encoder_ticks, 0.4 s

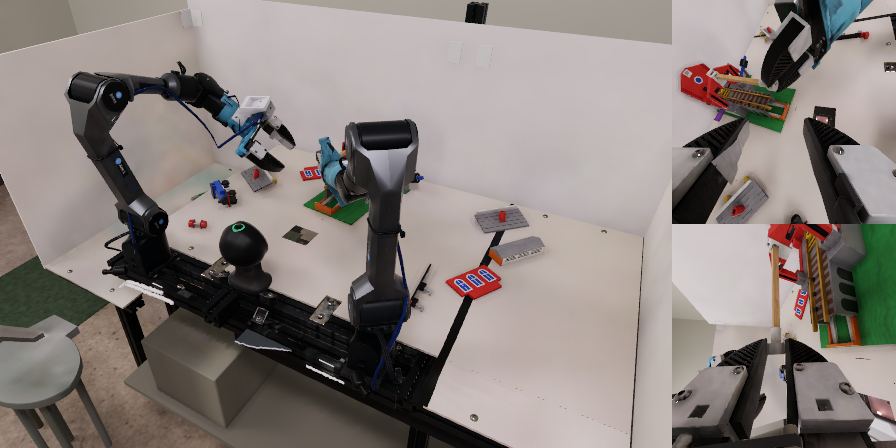R joints 37 93 -39 -15 -33 87, 345 28 293, 66 70 -29, -3 -36 -93, 22. L joints -3 79 -54 -53 56 108, 307 118 318, 33 -67 -66, -94 -22 -25, 69. Camera -543 -509 840, 71 40 -57, 49 -87 0
2464,3107,1601,1875,1671,3043,22,2013,2943,1434,1445,2686,3277,69

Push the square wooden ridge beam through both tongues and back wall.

2463,3106,1604,1867,1661,3042,0,2013,2943,1434,1445,2686,3277,69
